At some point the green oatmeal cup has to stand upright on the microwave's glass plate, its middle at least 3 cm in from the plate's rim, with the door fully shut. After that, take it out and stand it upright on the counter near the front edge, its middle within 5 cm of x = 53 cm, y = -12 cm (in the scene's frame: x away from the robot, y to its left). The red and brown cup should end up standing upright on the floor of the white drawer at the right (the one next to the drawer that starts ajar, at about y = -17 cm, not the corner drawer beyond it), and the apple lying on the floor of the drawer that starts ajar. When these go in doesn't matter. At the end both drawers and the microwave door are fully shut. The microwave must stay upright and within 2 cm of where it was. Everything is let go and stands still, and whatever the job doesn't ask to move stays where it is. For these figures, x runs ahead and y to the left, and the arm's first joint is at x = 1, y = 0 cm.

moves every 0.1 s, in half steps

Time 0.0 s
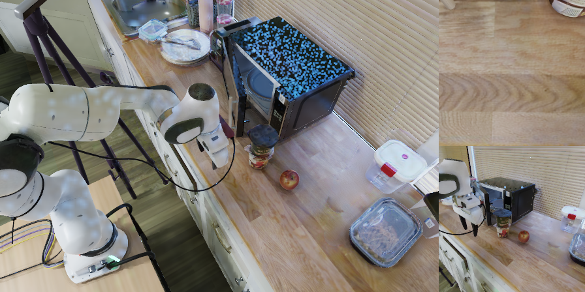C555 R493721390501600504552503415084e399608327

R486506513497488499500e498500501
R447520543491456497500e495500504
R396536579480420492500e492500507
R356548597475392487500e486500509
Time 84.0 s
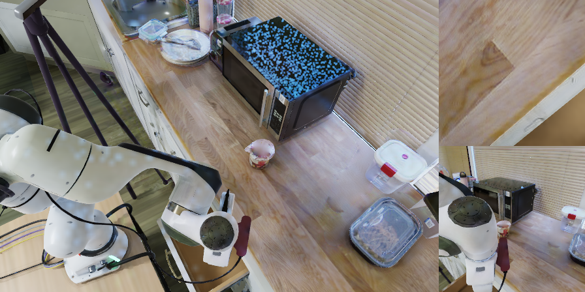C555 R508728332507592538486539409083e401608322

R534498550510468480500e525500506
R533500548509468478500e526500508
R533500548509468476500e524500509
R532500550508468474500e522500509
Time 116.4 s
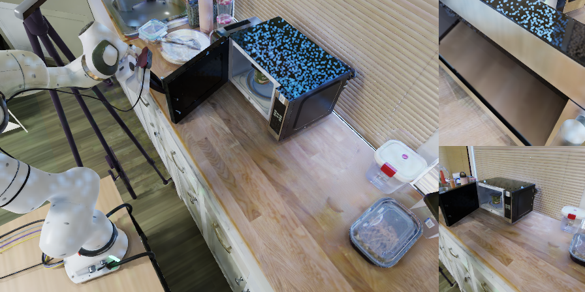C555 R450704459557582506510500401014e368618348

R501496497499502498517
R501500497500502500512
R501512496
R502508499
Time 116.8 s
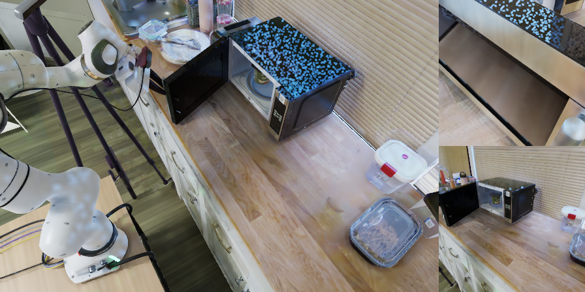C555 R450703459557582505509500400028e367618348

hold
R472488499
R446476495
R452464472498488501500
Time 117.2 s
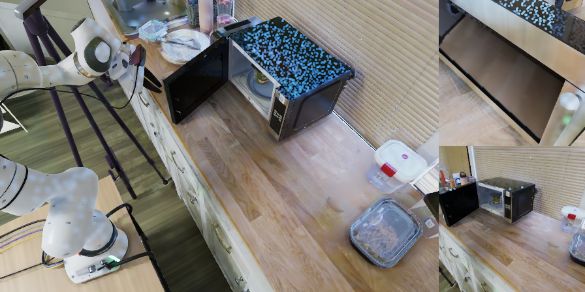C555 R443700458557582506511500401028e366618344

R484462453499476503500
R524474439500470506500
R535480442500468506500
R540482444501466504500
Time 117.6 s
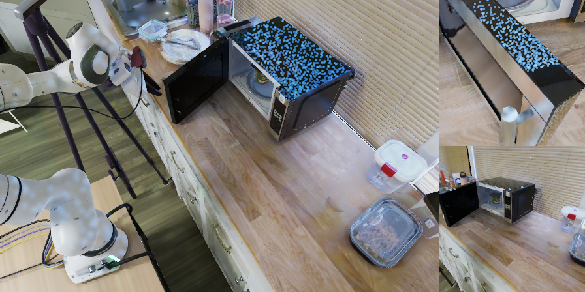C555 R447694447552584517533499406028e365616330

R539482447501466504500e500502437
R547488452501466502509e510498448
R554488461501466502509
R559494469503466501514
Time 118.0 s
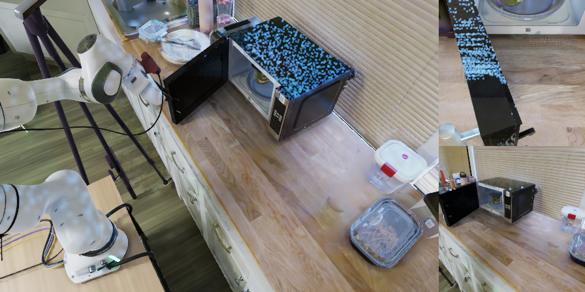C555 R458691438545584529555499417039e369615320

R562500477503466501510
R562502483503466501516
R564502485503468501512
R564500485503468501516
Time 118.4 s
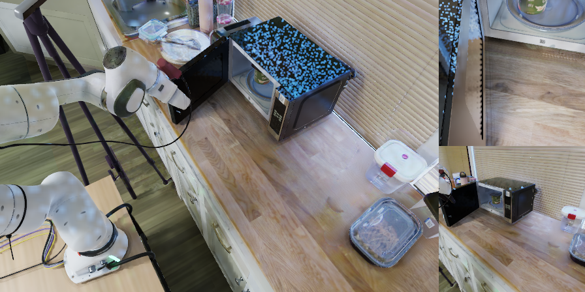C555 R472691434537584540574500433060e380612316

R557500487502470499511
R536500494503480501505
R528498497503484501511
R526500495500484500511
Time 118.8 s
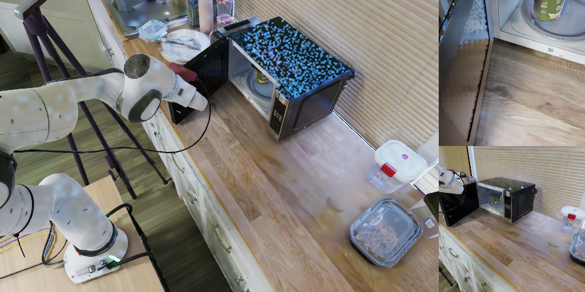C555 R480691432530583546583500445076e389610315

R532500494502486499505e522496503
R524500496500488500500
R515498499501490502500
R509500497
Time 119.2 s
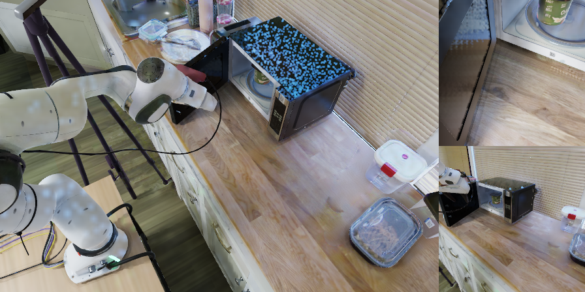C555 R485691430527583548587500451078e392610315

R508500499503496501506
R508502499502494499506
R514500497502494499500
R516500497500494500500
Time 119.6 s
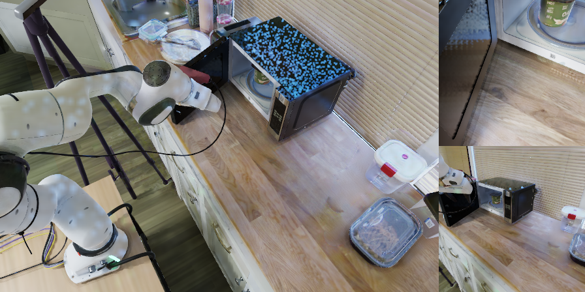C555 R488691430525583550589500455083e394609314

R511498501500494500500
R504500501
hold
R497502503
